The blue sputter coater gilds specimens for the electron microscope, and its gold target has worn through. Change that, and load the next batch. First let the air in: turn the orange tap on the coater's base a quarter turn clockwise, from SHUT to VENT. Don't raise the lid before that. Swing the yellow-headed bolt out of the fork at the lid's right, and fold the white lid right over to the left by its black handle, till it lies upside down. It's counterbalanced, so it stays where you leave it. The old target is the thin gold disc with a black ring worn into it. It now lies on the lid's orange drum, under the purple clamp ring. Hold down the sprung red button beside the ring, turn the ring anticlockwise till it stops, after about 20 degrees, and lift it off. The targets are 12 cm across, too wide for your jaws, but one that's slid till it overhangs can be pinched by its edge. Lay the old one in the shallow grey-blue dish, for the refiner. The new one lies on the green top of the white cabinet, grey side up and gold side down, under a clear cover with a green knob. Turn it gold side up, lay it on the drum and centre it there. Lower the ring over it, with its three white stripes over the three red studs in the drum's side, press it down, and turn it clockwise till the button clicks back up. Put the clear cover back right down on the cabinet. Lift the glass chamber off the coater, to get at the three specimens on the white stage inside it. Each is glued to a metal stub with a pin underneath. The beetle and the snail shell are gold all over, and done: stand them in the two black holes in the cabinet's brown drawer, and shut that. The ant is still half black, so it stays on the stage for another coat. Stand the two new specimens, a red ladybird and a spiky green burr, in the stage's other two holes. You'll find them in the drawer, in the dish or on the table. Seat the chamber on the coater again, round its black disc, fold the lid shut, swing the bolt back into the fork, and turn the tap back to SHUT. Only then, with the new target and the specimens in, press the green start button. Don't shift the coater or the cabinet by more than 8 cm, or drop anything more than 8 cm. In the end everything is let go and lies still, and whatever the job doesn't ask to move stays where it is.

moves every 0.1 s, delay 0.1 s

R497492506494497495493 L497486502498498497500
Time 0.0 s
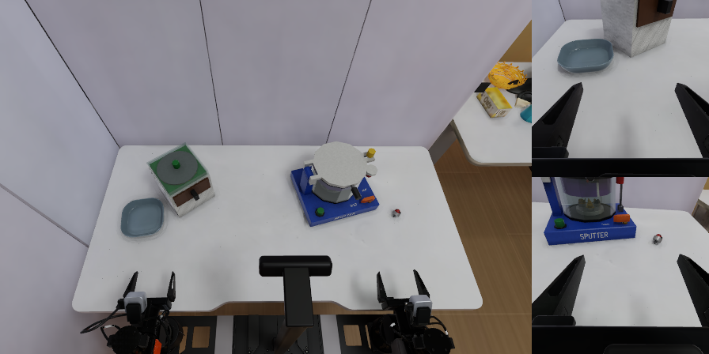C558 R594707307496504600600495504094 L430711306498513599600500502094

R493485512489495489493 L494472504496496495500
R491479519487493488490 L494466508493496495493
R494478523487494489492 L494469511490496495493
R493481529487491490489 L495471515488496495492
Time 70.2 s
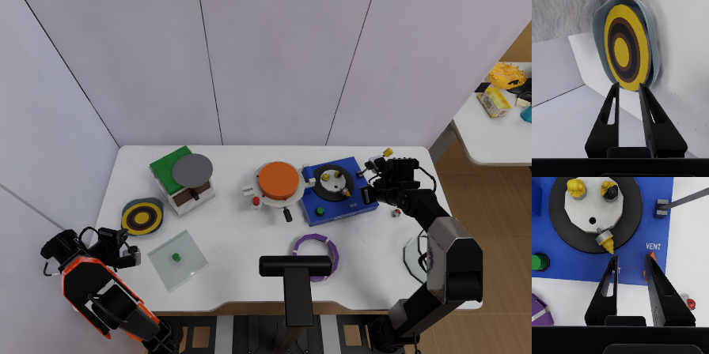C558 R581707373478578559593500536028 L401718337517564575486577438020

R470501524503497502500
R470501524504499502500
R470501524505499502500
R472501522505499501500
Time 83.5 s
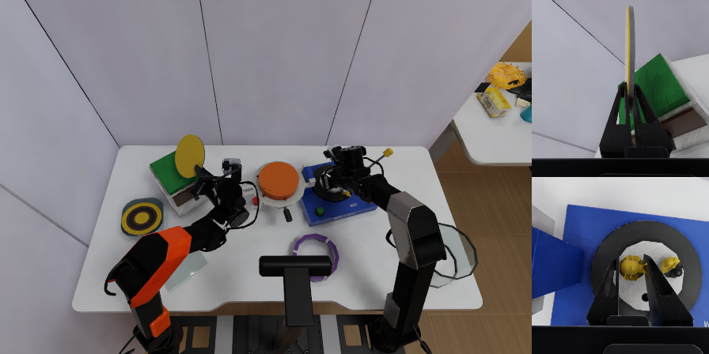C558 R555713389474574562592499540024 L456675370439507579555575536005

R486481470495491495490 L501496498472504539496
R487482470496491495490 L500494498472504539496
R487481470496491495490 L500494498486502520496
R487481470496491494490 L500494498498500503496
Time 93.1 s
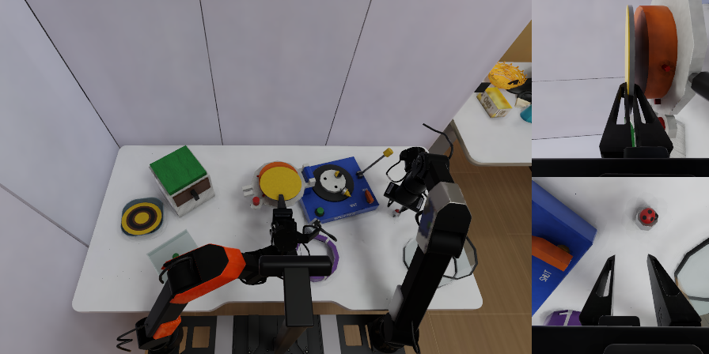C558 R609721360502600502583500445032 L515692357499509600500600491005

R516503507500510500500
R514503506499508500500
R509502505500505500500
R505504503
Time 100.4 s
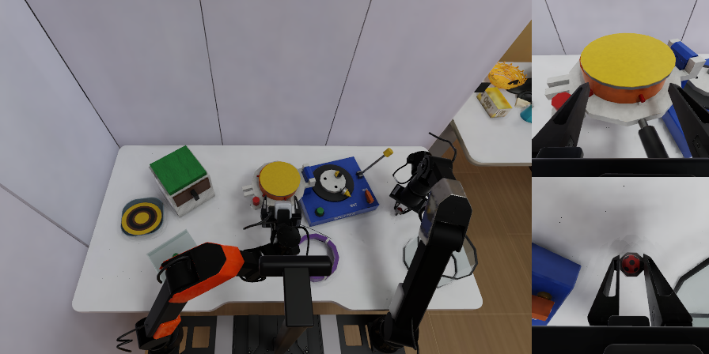C558 R617728363502600500578499438023 L515696358501514599600499499080

R475476515512488498490 L499501507
R469479516513485498490 L500501507
R468482514512485498490 L500501507
R469483513512486499490 L500501505
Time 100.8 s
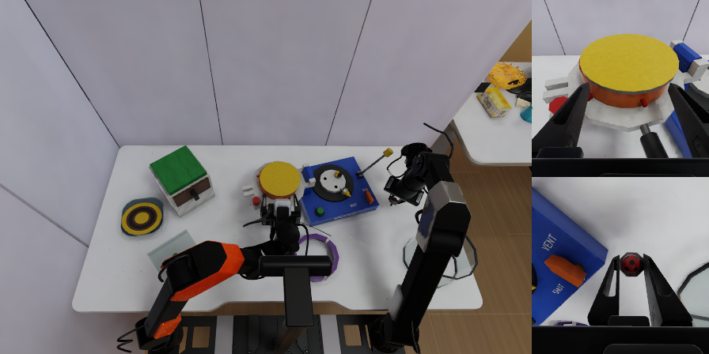C558 R609720368503599514587505451023 L515696360501514599600499500080

R469482513512486499490 L499501503
R469482514512486498490 L500497495
R468483514512486498490 L499493489
R468485513512486499490 L500490485
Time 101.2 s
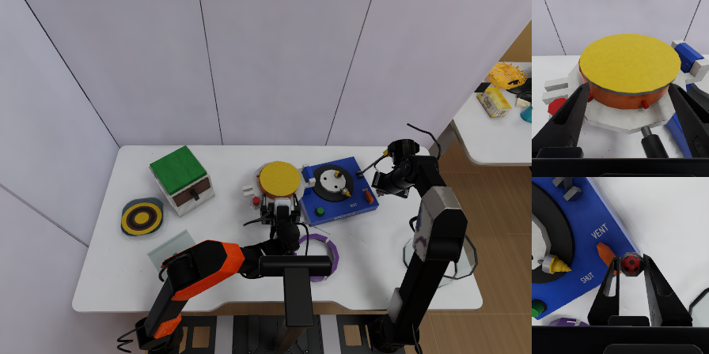C558 R597714374500595530595509470023 L514696360500515599600500500080

R468487513512486499490 L501488483
R467489513512486498490 L501492488
R466491513512485498490 L500496495
R466493512511485498490
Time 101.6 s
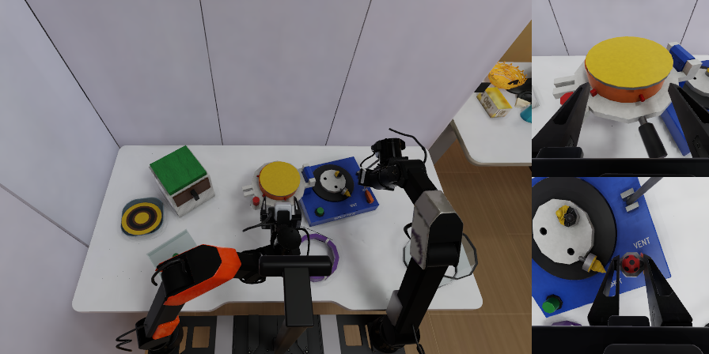C558 R585711380495589544599510491023 L515693356500515599600499500080

R466495512511485498490
R465497512511485499490
R465498511511485499490
R466498510511485499490
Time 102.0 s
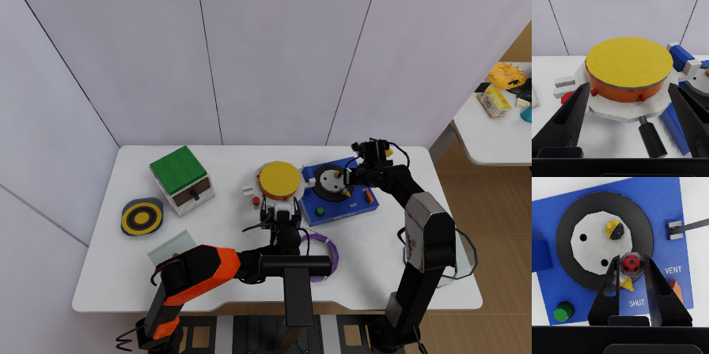C558 R572710385487582555599507513023 L514693356500515599600499500080

R466498510510486499490
R478498506506492499490
R480499505506492500490
R479499506507491499490
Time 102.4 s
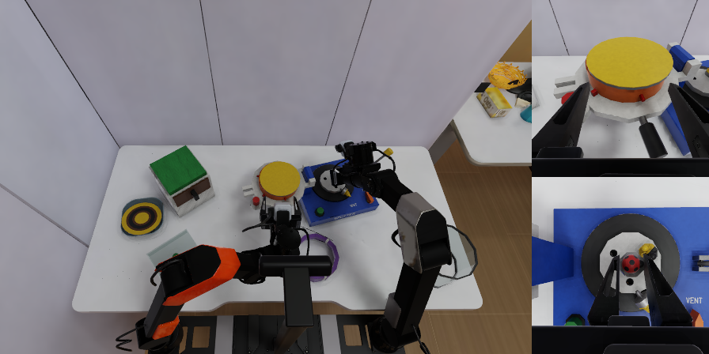C558 R562710389478575562596503529023 L514693356500515599600499500080

R480499506506491499490
R484499503504494500490
R492502501502498501490
R496505499
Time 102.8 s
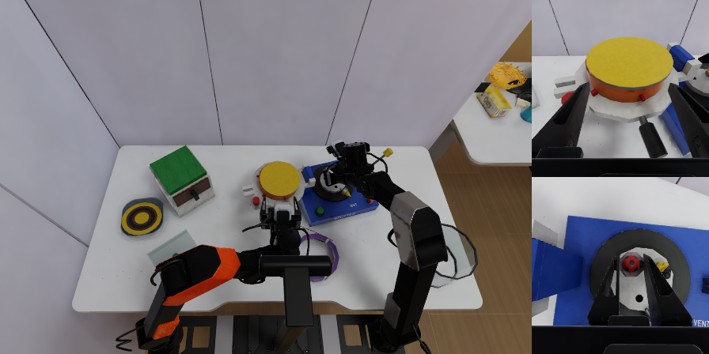C558 R556710391474572565593500538023 L514693356500515599600499500080

R497507498
R498506498
R498505498
R497505498
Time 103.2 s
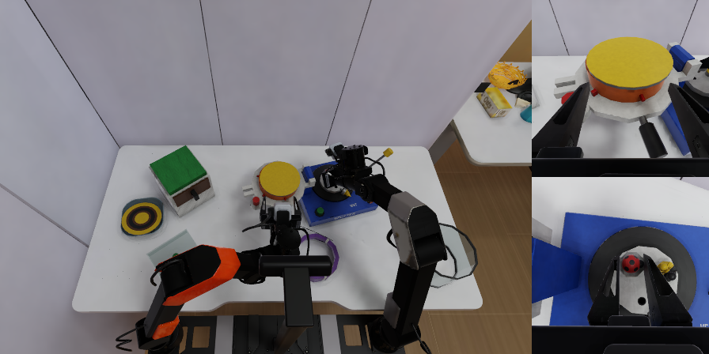C558 R556714391474572565593500538023 L514693356500515599600499500080

R497505498
R498503499
R498499499
R497497499
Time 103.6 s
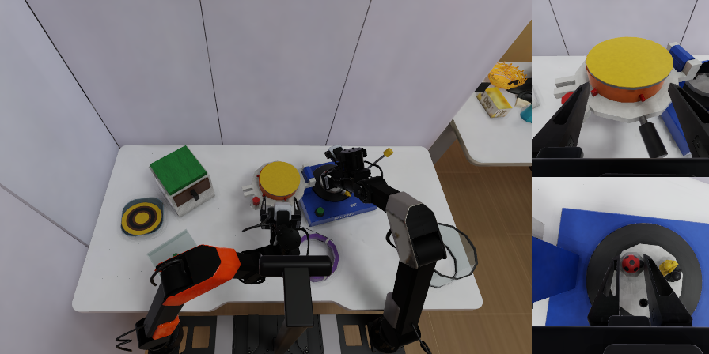C558 R556716391474572564593500538023 L514693356500515599600499500080

R497496499
R498496499
R498497499
R498498499
R498499499
R499498499
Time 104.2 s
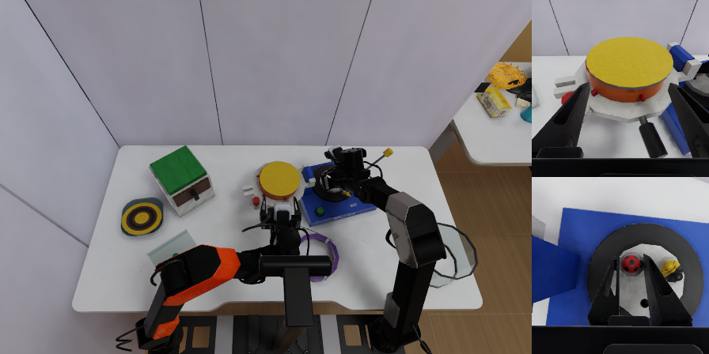C558 R556716391473572564592500538023 L514693356500515599600499500080

hold
hold
hold
hold
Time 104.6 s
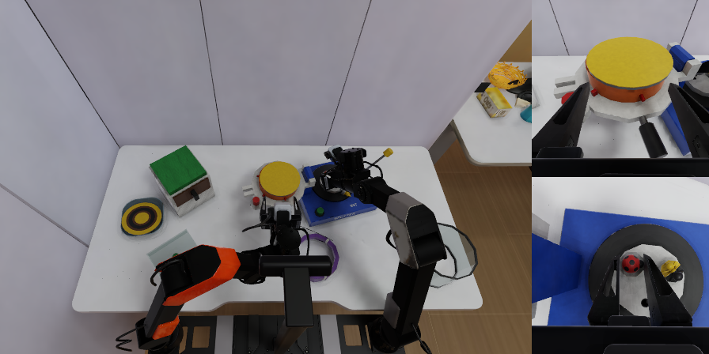C558 R556716391473571565592500538023 L514693356500515599600499500080

R500503499
R500506498
R500506498
R500506499
R500506500
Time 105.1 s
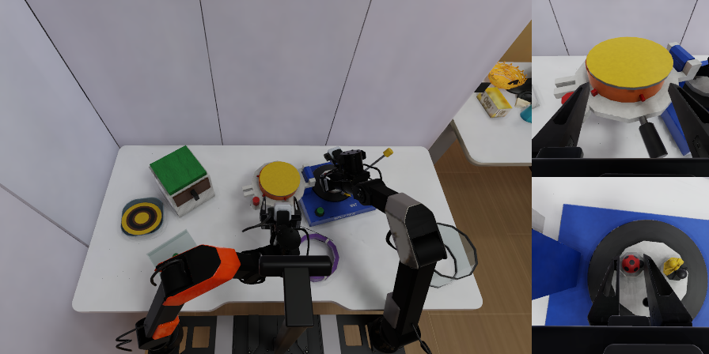C558 R556718390473571565592500539023 L514693356500515599600499500080

R500505500
R500506499
R501508499
R501507498
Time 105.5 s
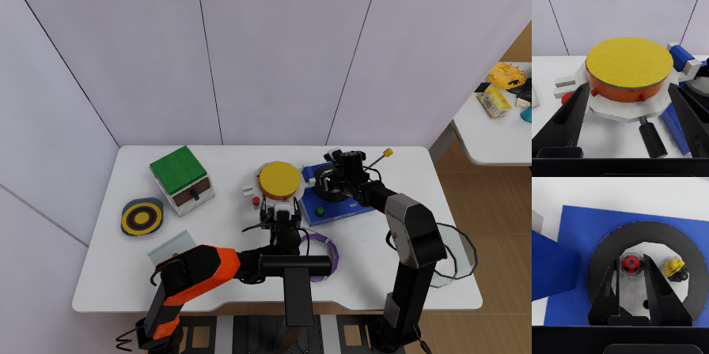C558 R556718391473570566592500539023 L514693356500515599600499500080

R501509498
R501511498
R501510498
R500507498
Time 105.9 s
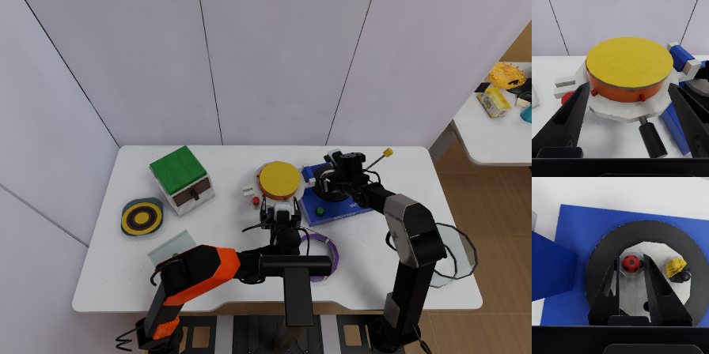C558 R556720391473569566592500538023 L514693356500515599600499500080

R500505498
R500504498
R500504498
R500504498
R500504498
R500504498
R500503498
R500503498
R500503498
R500503499
R500503499
R500503499
R500502499
R500502499
R500502499
R500502499
R500502499
R500502499
R500502499 L487494500505495500491
R500502499 L474488501510491499491
R500502499499500500514 L467492502507489497488
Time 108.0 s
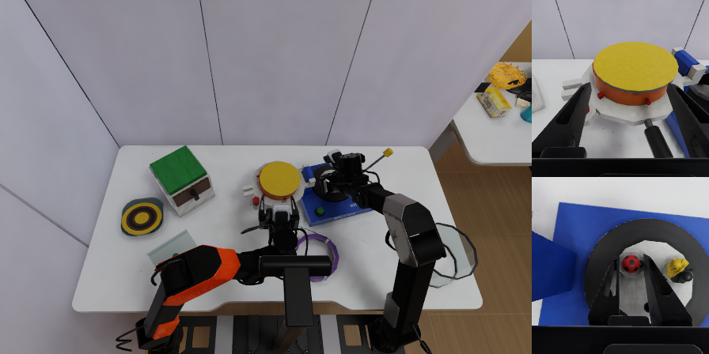C558 R556720391473570566592500538023 L511690355496509599600499504075

R500502499499500500509 L465498502502488497492
R500501500500499500506 L463502504496488497493
L462502504493488496500
R500485502 L460500504491488498495
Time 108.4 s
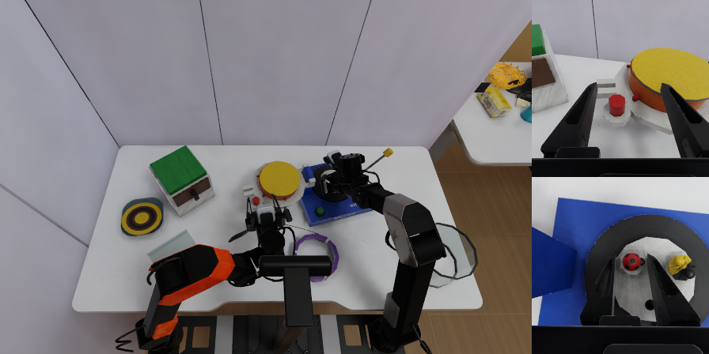C558 R556721390473571565592500539031 L499692355481511598598496519064

R500472503 L460497505491488497500
R499463497507501502500 L460497505491488497495
R496457493515501505500 L460499504491488498500
R494466481513493505500 L461501505491488498495
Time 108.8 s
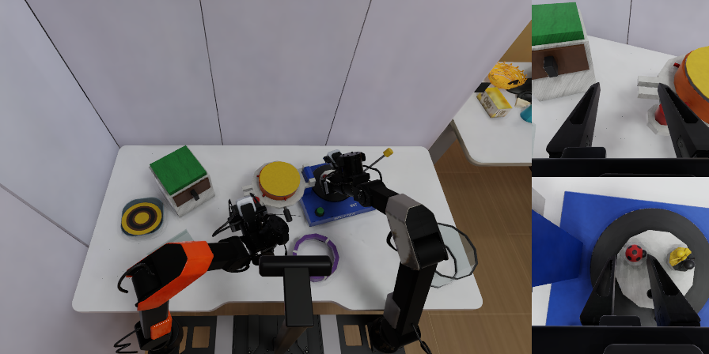C558 R555717387472572563592501540031 L484694356466524591593495536058

R494480474508487503500 L463504505490488498500
R496488472506485503500 L464507506489489497494
R496490473506484503500 L464510506488490496495
R498490474506484503500 L464513506486491495492
